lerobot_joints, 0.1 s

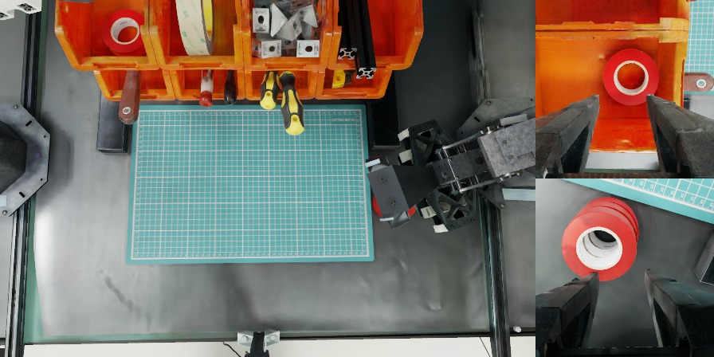R joints 16 -19 49 1 56 -1, -66 -249 103, -3 5 -100, 96 29 -1, 33. L joints 23 -18 3 -2 86 22, 119 173 347, 8 -32 -94, -100 -1 -8, 33. Camera -146 -6 678, 16 -2 -99, -2 -100 2
{"right_j1.pos": 15.9, "right_j2.pos": -18.8, "right_j3.pos": 49.1, "right_j4.pos": 0.7, "right_j5.pos": 55.9, "right_j6.pos": -0.9, "right_grip.pos": 58, "left_j1.pos": 23.1, "left_j2.pos": -18.1, "left_j3.pos": 3.2, "left_j4.pos": -2.2, "left_j5.pos": 86.0, "left_j6.pos": 22.2, "left_grip.pos": 58}

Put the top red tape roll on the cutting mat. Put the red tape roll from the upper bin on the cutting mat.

{"right_j1.pos": 16.0, "right_j2.pos": -19.3, "right_j3.pos": 48.5, "right_j4.pos": 0.6, "right_j5.pos": 56.2, "right_j6.pos": -0.8, "right_grip.pos": 57, "left_j1.pos": 26.1, "left_j2.pos": -8.7, "left_j3.pos": -7.2, "left_j4.pos": -2.4, "left_j5.pos": 99.4, "left_j6.pos": 25.2, "left_grip.pos": 57}
